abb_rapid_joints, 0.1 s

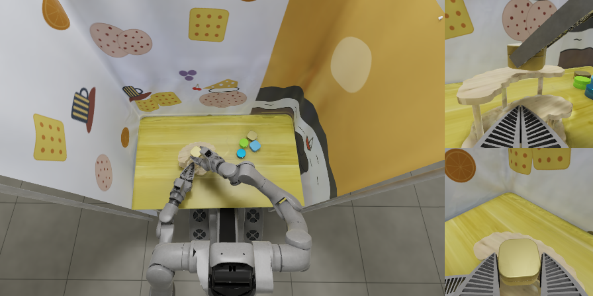R joints -42 -18 -45 -120 67 -70 -38, 494 177 161, 51 57 -65, 74 -67 0, 68. L joints 113 7 -10 -119 -6 0 -23, 450 208 78, 91 -31 -26, -32 -95 0, 0. Camera 71 33 1398, 34 0 -94, 1 -100 0
T_ROB_R: MoveAbsJ [-41.9,-17.7,-45.3,-120.3,67.0,-70.1,-37.9], vmax, fine, tool0;
T_ROB_R: g_MoveTo 67.7;
T_ROB_L: MoveAbsJ [113.3,7.1,-9.8,-118.9,-6.4,0.3,-23.4], vmax, fine, tool0;
T_ROB_L: g_MoveTo 0.0;

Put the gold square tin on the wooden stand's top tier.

T_ROB_R: MoveAbsJ [-39.2,-14.0,-48.7,-115.3,65.6,-67.8,-38.5], vmax, fine, tool0;
T_ROB_R: g_MoveTo 57.5;
T_ROB_L: MoveAbsJ [113.4,7.1,-9.8,-118.9,-6.4,0.5,-23.4], vmax, fine, tool0;
